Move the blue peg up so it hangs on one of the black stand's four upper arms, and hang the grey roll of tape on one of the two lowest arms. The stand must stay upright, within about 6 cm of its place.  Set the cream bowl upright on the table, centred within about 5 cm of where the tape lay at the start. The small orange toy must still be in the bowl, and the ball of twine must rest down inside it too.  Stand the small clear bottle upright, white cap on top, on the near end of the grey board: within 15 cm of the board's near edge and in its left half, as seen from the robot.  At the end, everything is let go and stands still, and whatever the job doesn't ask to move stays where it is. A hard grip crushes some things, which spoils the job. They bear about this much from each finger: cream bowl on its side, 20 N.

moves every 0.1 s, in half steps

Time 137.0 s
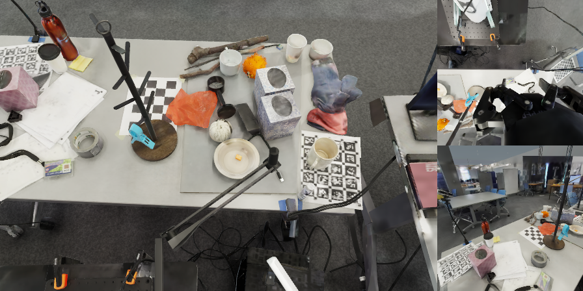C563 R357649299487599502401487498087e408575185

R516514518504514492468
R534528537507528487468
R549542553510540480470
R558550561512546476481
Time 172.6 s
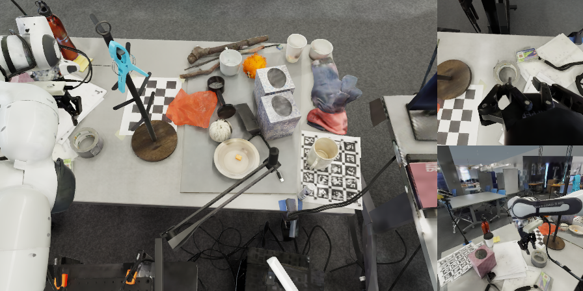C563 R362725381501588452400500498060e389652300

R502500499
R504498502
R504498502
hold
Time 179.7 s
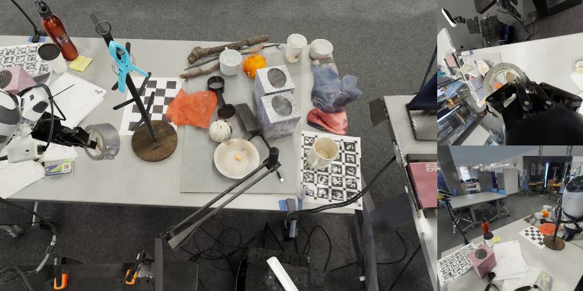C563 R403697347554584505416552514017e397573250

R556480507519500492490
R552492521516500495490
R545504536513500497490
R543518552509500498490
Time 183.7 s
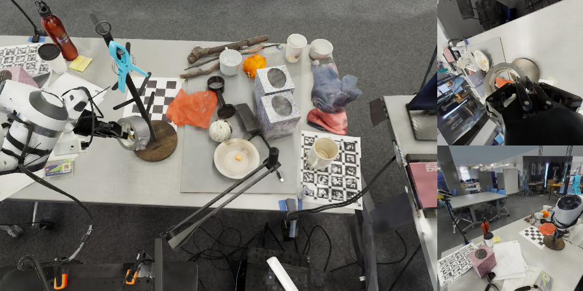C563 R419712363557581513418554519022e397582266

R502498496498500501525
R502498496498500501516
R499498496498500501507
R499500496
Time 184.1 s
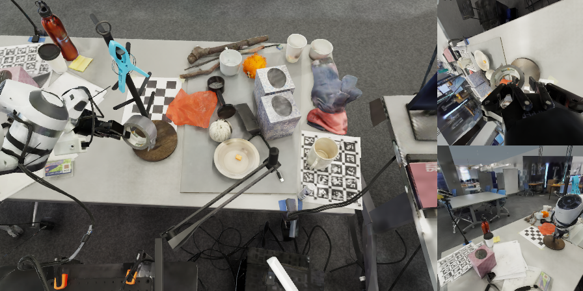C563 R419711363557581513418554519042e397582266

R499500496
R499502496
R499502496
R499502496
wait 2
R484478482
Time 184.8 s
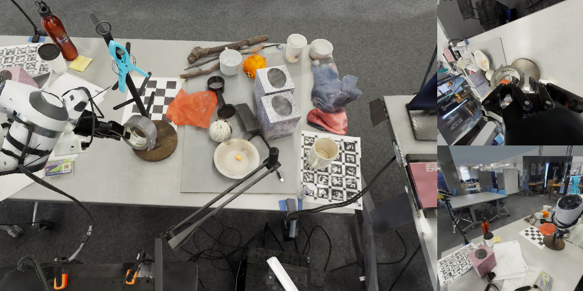C563 R419711363557581512418554518042e397581265

R470456465
R461440447499498498500
R457432432499496496500
R482454418497490490500
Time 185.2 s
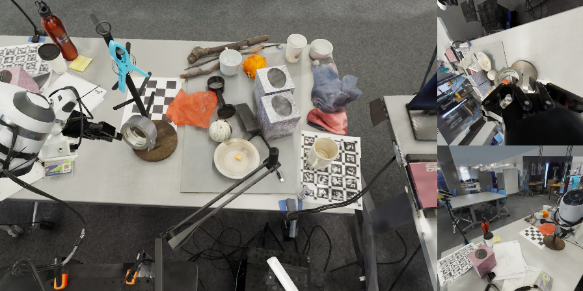C563 R414705357557581513418555517042e398577259

R510478409495486484500
R525494425496486482500
R543510431497482480500
R550516438497480477500
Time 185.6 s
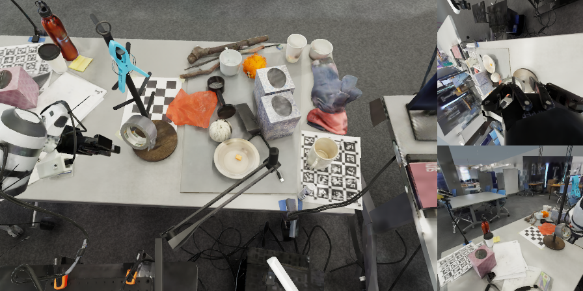C563 R417704345561578514421561507042e399573251

R559522436499480476500
R547516456502486480500
R553518464504484482500
R561518470504482482500
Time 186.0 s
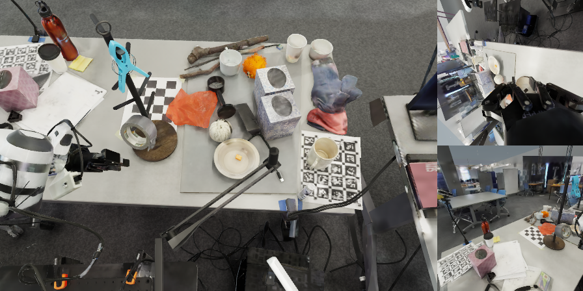C563 R425708336568571517428569498042e400573249

R565520472502480483500
R575526479503480485482
R581530490503480488482
R577532498504482489485
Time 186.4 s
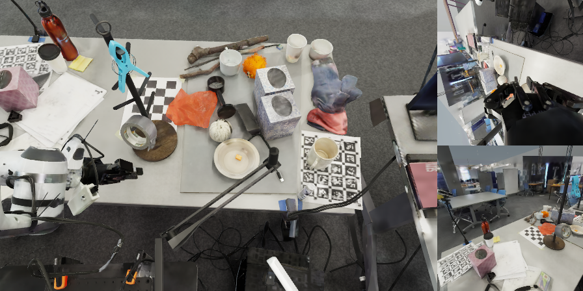C563 R436712331572565523436576489026e402573250

R580536511503484490495
R581542523502484493500
R586546532502484493500
R563540532503490498500
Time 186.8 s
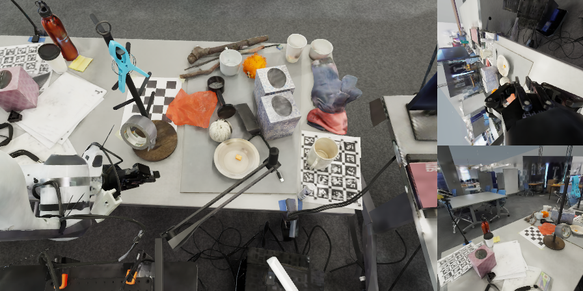C563 R449715331574561528441579483024e404574253

R564540539503490498500
R567542547503488498500
R579544552503486498500
R567542544503490498500
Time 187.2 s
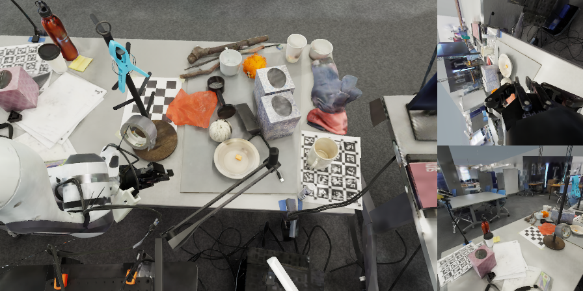C563 R458718334574559531444580480024e406577259

R572546543502490499500
R574548546503488498500
R580550547503486498500
R569546543502490499500
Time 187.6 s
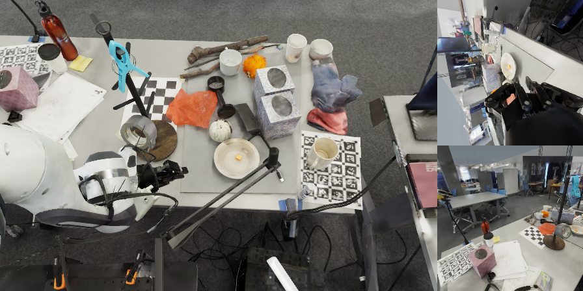C563 R469722337574557535448582477024e409581265

R562544538500490500500
R552542538501490502500
R547538537503490500500
R543536532503492500500
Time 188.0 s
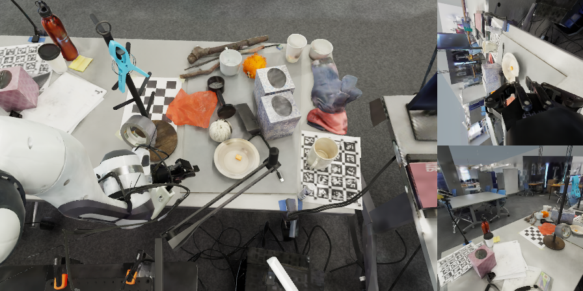C563 R477725340574556537450583474024e411584270

R535534529502494503500
R528532526502494503500
R524530524502494503500
R524528522502494503500
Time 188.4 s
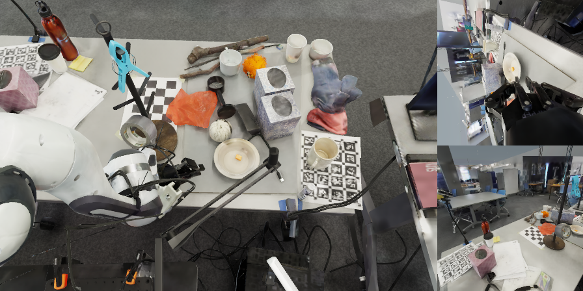C563 R480726341574555538452583473024e412586273

R524528522502494503500
R524528522502494503500
R520526520504496505500
R514524517502496506500
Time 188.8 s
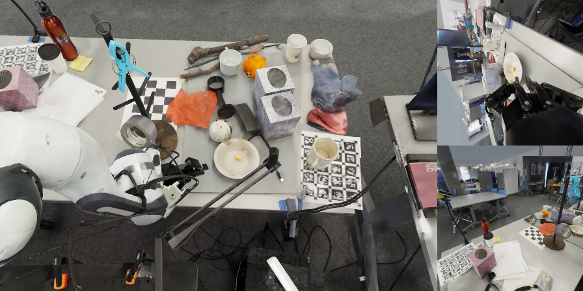C563 R483727342574555539453584473024e413588274

R508524517502496506500
R505522516502496506500
R505520513502496506500
R505520513504496505500
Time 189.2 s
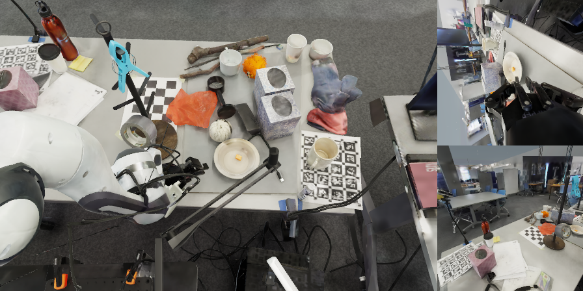C563 R483728343573555540452583473024e414588275

R506518511
R505514506
R501508504
R498502504
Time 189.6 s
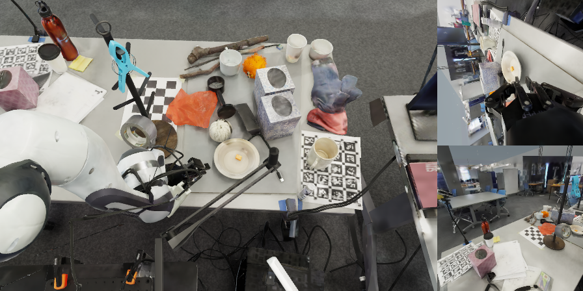C563 R484730344572556541451583473024e414590276

hold
R497496500
R497496500
R497496500
R497496500
R497496500
R497496500
R497496500
R497496500
R519514505
R541532514
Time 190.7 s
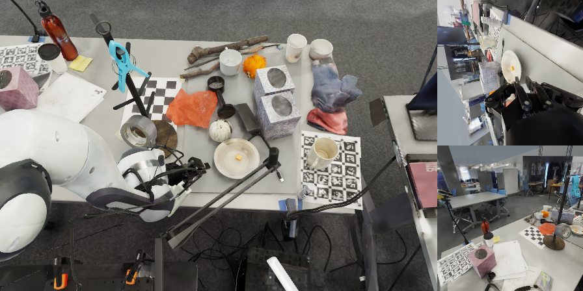C563 R485731345572556541451583473024e415591277

R545536513
R555548518
R550552522
R541550524
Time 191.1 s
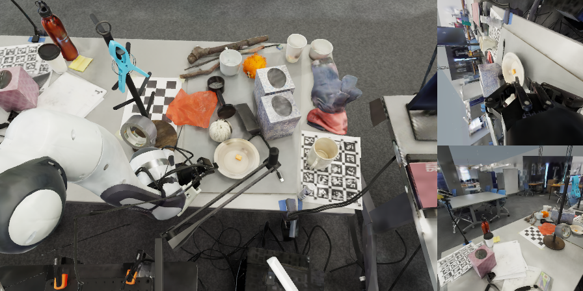C563 R492734346573555541452583473024e418594280

R534546524
R528542523
R524538522
R522534518
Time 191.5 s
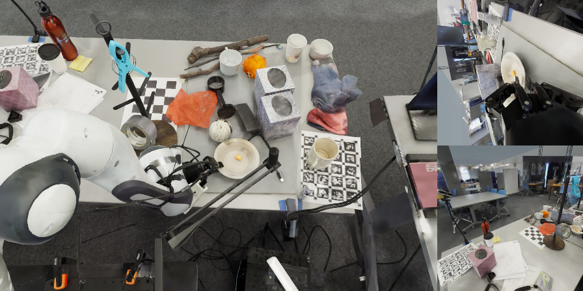C563 R495737349573555541452584473024e420599283

R519532515
R517528512
R516528510
R516528510
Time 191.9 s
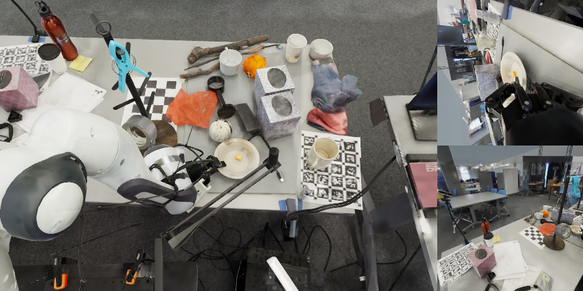C563 R498739350573555541452584473024e421601285

R515526509
R512524509
R508522507
R504520505
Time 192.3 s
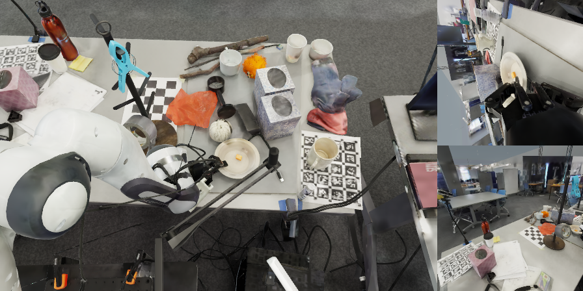C563 R499740351573555541452583473024e422602285

R502518503
R502516503
R502514503
R504510502
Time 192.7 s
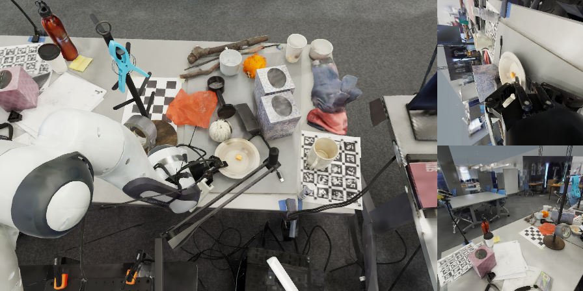C563 R499742351572556541451583473024e422603286

R501506502
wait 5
R497496500
R494494499
R494494499
R494492499
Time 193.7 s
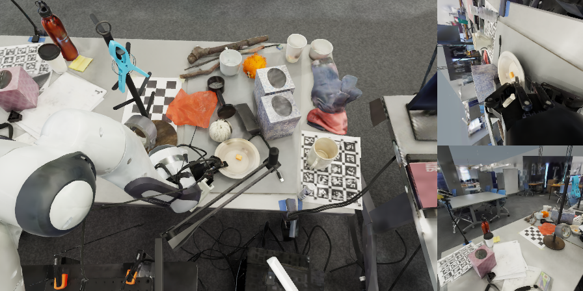C563 R499743351572556541451583473024e423604286

R496492498499502498488
R496492498499502498488
R497492500499502498491
R497492500
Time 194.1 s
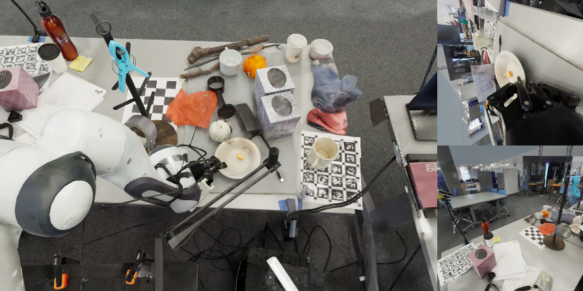C563 R499743351572556541451583473011e423604286

R496492498
R496492498
R498494497
R502494496
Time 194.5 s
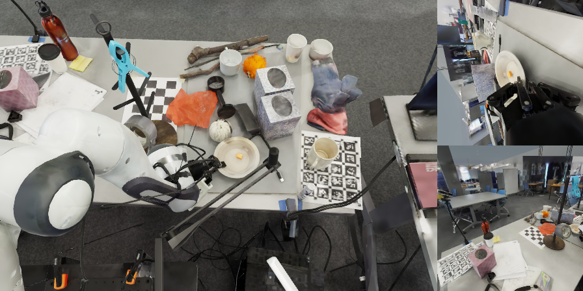C563 R498742352572556541451583474012e422604286

R503494495
R505496494
R505476494
R503456495
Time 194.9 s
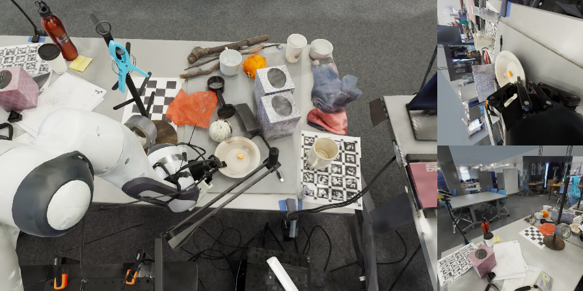C563 R499741352573556540451583473012e422603286

R499438496
R494428495
R468430479500502503500
R446434463500506503500
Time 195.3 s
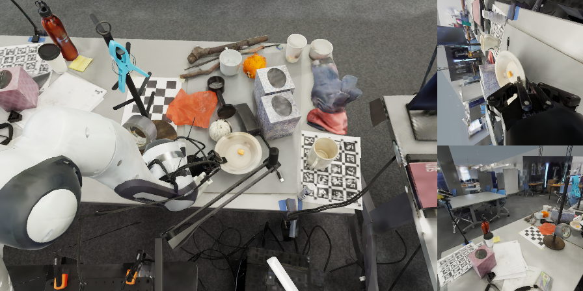C563 R498732351573556539451583473012e420596281

R427444453498508501500
R417448446500508500500
R428454450500508497500
R434454448502508496500
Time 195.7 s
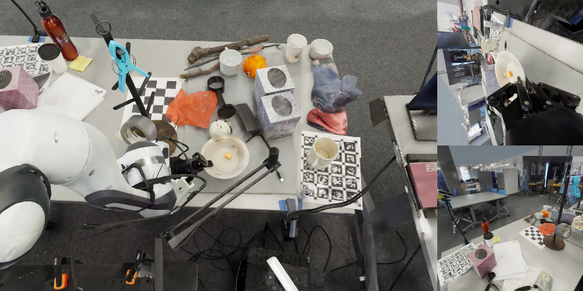C563 R486726345573558536448582475012e415588274

R435454446502510496500
R443456450502508496500
R439456451501508494500
R433456450502508493500
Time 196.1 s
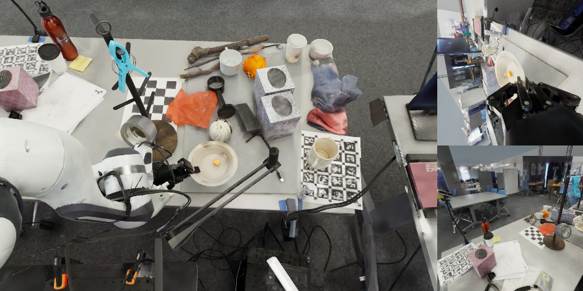C563 R476722338575558532447581477012e411582267

R437460455502506493500
R430462456503504495500
R429464454503504495500
R433466456503504495500
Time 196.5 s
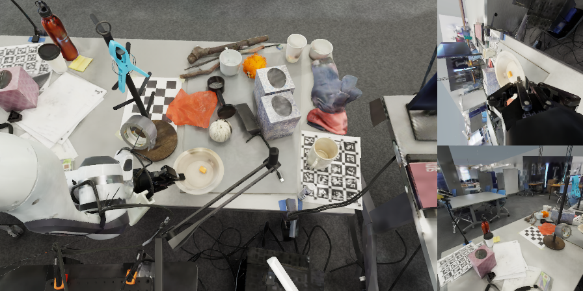C563 R465719331576558530446581478012e408577260

R430468456503504495500
R427470458503504495500
R429470461502504493500
R425472465502502493500
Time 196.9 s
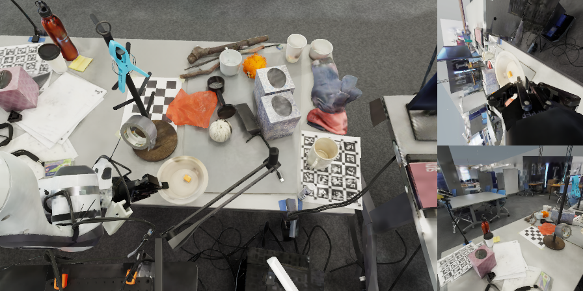C563 R453718323576558528445581479012e405574254

R421474470503502495500
R428476475503502495500
R424476483505504494500
R420478492505506494500
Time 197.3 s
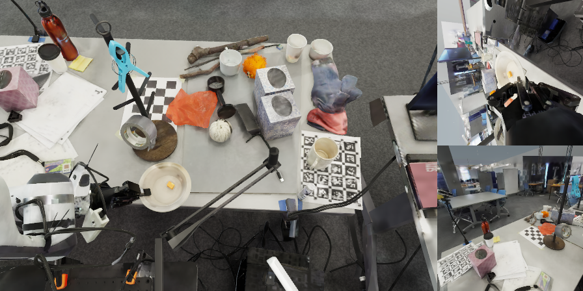C563 R440717318577558526445581480012e402573250

R425480498503506495500
R421482509503506495500
R418484518503506495500
R421486526503506495500
